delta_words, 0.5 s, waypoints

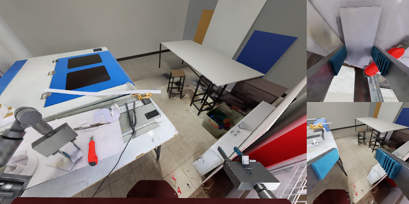R 384 543 206, -1 38 93, 100 1 0, 74. L -447 614 220, 20 97 -14, 62 -1 79, 50. Base. Camera 648, 0 70 71, 100 -1 0

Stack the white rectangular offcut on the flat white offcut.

R right 0 tipaway 0 L left 46 down 9 near 50 ccw 4 close 43 B500500500
